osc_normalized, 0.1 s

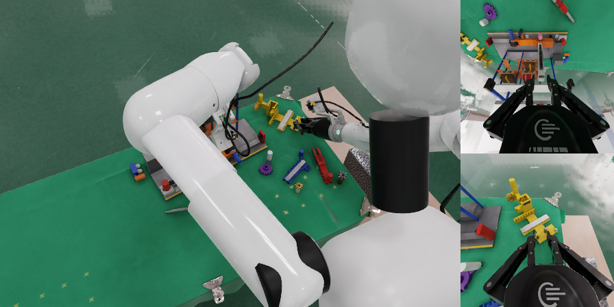R 614 -274 47, 77 5 -64, 6 -100 -1, 28. L 563 135 299, 45 6 -89, -13 99 0, 32. Camera -133 351 1196, 52 -24 -82, -42 -91 0

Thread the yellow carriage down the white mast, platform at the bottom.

[0.004, -0.015, -0.005, -0.001, -0.001, -0.008, 0.42, 0.000, 0.000, 0.000, 0.000, 0.000, 0.000, 0.34]
